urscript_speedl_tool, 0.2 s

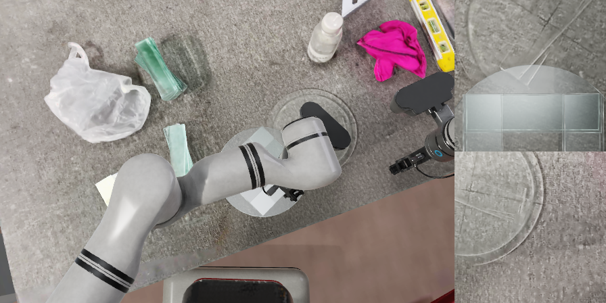R 342 808 167, 0 100 0, 91 0 41, 47. L 90 850 130, -1 100 0, 70 1 -71, 39. Camera 880, -2 97 23, 100 2 0

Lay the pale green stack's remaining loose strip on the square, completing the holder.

speedl(in_tool([0.000, 0.000, 0.000, 0.00, 0.00, 0.00]), a=5) # right
rq_move(61) # right
speedl(in_tool([0.000, 0.000, 0.000, 0.00, 0.00, 0.00]), a=5) # left
rq_move(38) # left
